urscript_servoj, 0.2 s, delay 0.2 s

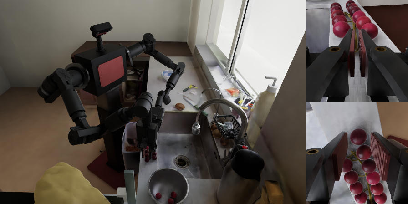R joints -41 63 100 -82 36 131 96, 545 -318 47, -1 0 -100, -96 -27 1, 30. L joints 24 71 -2 -81 46 20 -122, 470 -172 16, 36 -89 -28, -93 -38 0, 5. Camera 929 -826 824, -46 68 -57, 83 56 0
servoj([-0.7228, 1.0999, 1.7402, -1.4384, 0.6293, 2.2944, 1.6753]) # right
rq_move(164) # right
servoj([0.4272, 1.2424, -0.0368, -1.4110, 0.8052, 0.3500, -2.1251]) # left
rq_move(241) # left

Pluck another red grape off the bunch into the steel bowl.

servoj([-0.7431, 1.1038, 1.7365, -1.4456, 0.6289, 2.2743, 1.6751]) # right
rq_move(156) # right
rq_move(255) # left
